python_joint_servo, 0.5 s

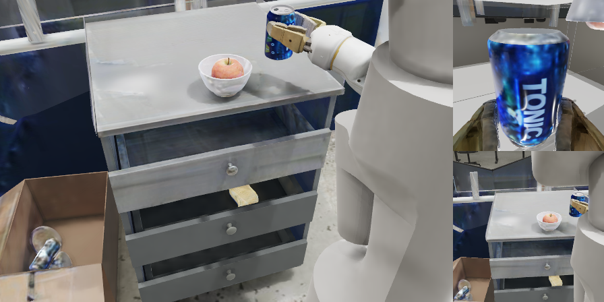R joints -65 51 97 77 18 9 -251, 628 -191 158, 88 46 14, -46 89 -1, 64. Camera -152 233 514, 72 -27 -64, -35 -94 0
arm.servo_j([-1.127, 0.888, 1.697, 1.349, 0.315, 0.149, -4.374])
arm.gripper.move(0.064)

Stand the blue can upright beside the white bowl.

arm.servo_j([-1.148, 1.030, 1.744, 1.408, 0.134, 0.127, -4.330])
arm.gripper.move(0.050)
